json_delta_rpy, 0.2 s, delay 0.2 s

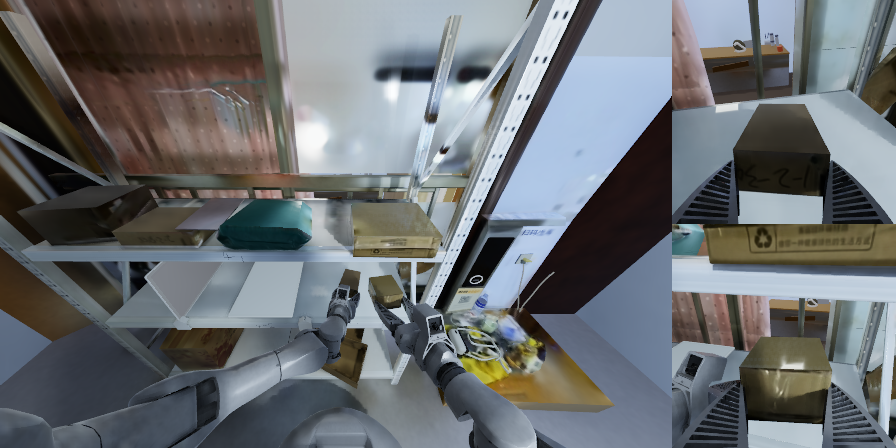R 424 -149 308, 91 20 -37, 21 -98 0, 80. L 601 -31 119, 84 -21 -50, -24 -97 0, 88. Base. Camera 55 26 838, 84 0 -54, 0 -100 1

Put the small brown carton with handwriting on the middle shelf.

{"right": {"grip": 0.58}, "left": {"position": {"x": 0.3, "y": 0.6, "z": -12.6}, "grip": 0.65}}
